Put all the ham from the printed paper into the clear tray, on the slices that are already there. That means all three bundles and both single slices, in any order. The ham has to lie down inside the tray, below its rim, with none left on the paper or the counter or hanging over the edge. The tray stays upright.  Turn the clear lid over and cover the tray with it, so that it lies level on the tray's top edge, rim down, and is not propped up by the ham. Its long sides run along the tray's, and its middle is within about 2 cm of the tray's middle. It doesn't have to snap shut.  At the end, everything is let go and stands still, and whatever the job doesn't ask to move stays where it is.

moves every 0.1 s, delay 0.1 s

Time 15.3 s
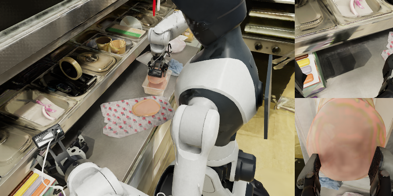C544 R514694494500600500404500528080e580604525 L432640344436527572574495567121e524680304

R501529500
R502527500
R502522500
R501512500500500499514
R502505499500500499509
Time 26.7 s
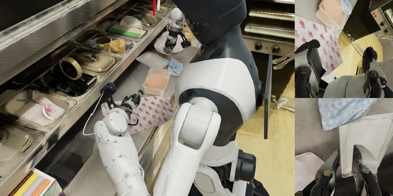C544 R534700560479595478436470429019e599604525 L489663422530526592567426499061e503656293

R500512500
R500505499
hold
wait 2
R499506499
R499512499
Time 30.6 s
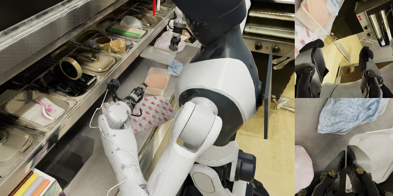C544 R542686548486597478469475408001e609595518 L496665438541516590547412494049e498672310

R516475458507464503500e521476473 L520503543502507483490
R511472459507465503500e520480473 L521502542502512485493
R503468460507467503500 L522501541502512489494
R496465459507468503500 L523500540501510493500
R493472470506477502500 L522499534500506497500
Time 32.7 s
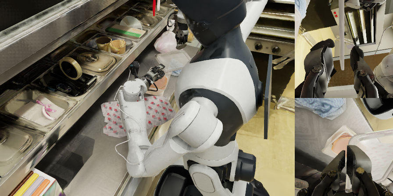C544 R545666520494599486548491413001e621584503 L520666479560501580519403487016e497686354

L500499500500500500492
L500499500500500500492
L500499500500500500492
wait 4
R500500500500500500518
R500500500500500500518
R500500501500500500513
hold
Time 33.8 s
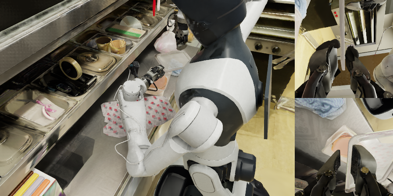C544 R545666520494599486548490413018e621584503 L520666479560501580519403487009e497686354

hold
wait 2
R501491502500501499500
R502483504499502499500
R506484514494514499508
R511490523489526497508
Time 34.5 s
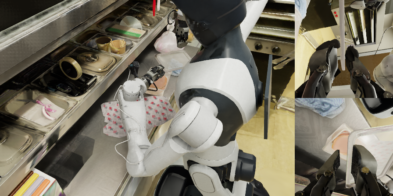C544 R546661522494598482542486410020e619582501 L520666479560501580519403487009e497686354

R516497530487533495513 L500500500503500503492
R516500530486534495509 L500499500505499507492
R512501523489525497508 L499499500509498515492
R508501515493516498500 L500497500514498522492
R504501506497507499500 L499495499520498530492
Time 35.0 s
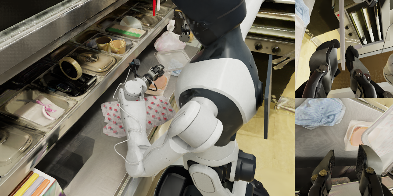C544 R551659533487594467498467406035e615579501 L520665479558501581535409477009e496686353

R502501502 L499495499524497536492
Re493494497 L499495499524497537492e499500494
Re493494497 L500496498523498536492e503502496
L499495498524498536492
L498497498525498537492
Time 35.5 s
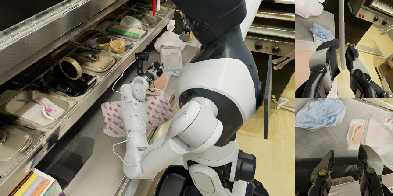C544 R552660534487593466495465406035e613578501 L519662479552502585580466451009e495685351

L497500498527499542492
L496502498528500546492
L494507497528502546492
L492513496528503547492
R500500500500500500513 L487525495529503549492
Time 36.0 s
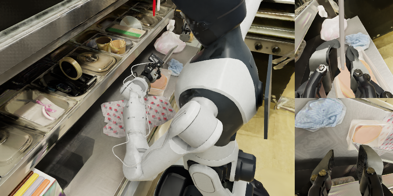C544 R552660534487593466494465406035e613578501 L516662479551498586570559460009e493683349

R500500500500500500513 L484533494530504551492
R500500500500500500532 L482541493525506545492
R500500500500500500526 L480543493518507535492
R500500500500500500540 L477543495512507523492
R500500500500500500527 L476543496507507516492
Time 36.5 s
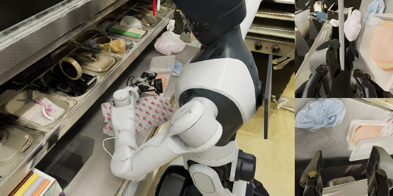C544 R552660534487593466494465406081e613578501 L507678476561500579510599493009e484676347

R500500500500500500539 L480534498503505510492
R500500500500500500526 L486523498501503506492
R500500500500500500516 L493511499501501503492e502502504
L497505500
hold
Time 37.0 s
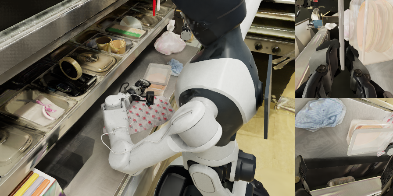C544 R552660534487593466494465406120e613578501 L502688475565503576499600497009e483674351

L500503500
L500503499
L500502499
hold
hold
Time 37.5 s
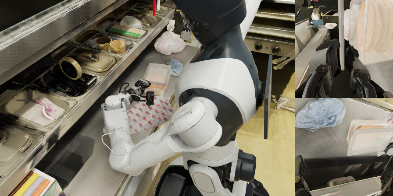C544 R552660534487593466494465406120e613578501 L502688475565503576499600496009e483675351

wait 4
L502503500499500500492
L505507500
L504509500498500500492
L503508500498500501492
L501506501498500501492
L500504500
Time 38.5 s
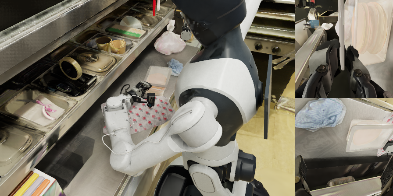C544 R552660534487593466494465406120e613578501 L503692475565506576498600493009e484675351

L499502498
L498502495
L498502493
L499501492
L500501495
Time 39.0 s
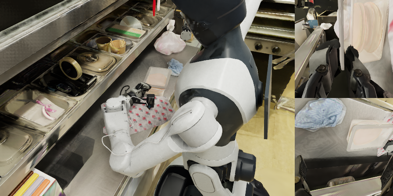C544 R552660534487593466494465406120e613578501 L502692473565507576498600493009e484675349

hold
hold
hold
L500499500499500500514
L500497500499500500508
L499497497500500500505
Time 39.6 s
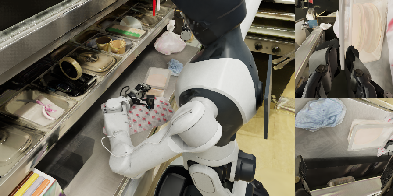C544 R552660534487593466494465406120e613578501 L502692472565507576498600492013e484675348

L498500493
L498500491
L498499491
L496499488500500500505
L494499485500500500505
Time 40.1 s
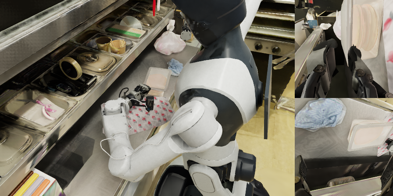C544 R552660534487593466494465406120e613578501 L501693467565508576498600492017e483674344

L491500480500500500517
L489500475501500500515
L489500478501499500517
L491500483500499500509
L497499492500500500505
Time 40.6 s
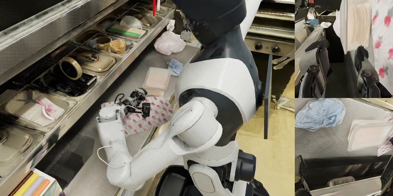C544 R552660534487593466494465406120e613578501 L496693457564507576498600492041e483673336

L499499498
hold
hold
hold
hold
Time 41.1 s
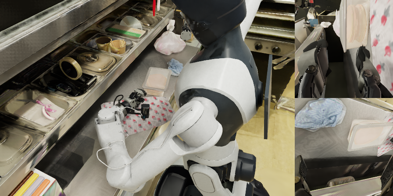C544 R552660534487593466494465406120e613578501 L496693456564508576498600492041e483673335

hold
hold
hold
hold
hold
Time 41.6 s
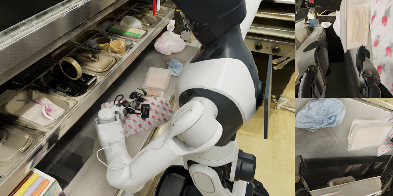C544 R552660534487593466494465406120e613578501 L496693456564507576498600492041e483673335

hold
hold
hold
hold
hold
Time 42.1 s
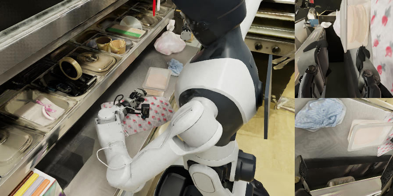C544 R552660534487593466494465406120e613578501 L496693456564507576498600492041e483673335

done
